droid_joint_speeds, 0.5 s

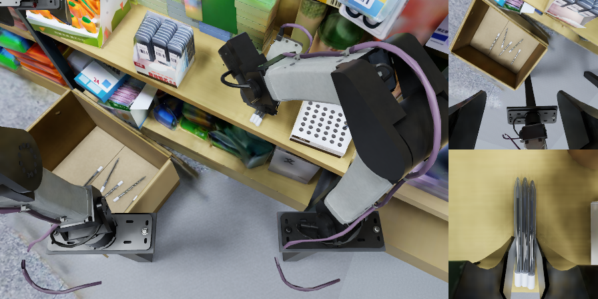R joints 33 95 46 -18 34 55, 304 -117 465, 57 -31 -77, -48 -88 0, 24. L joints 11 86 109 -86 6 10, 278 271 755, 46 -2 -89, -1 -100 2, 87. Camera -116 -5 1154, 39 -2 -92, -1 -100 1

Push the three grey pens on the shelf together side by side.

[-0.07, -0.16, -0.15, -0.01, 0.00, -0.01, 0.75, 0.00, 0.00, 0.00, 0.00, 0.00, 0.00, 0.00]
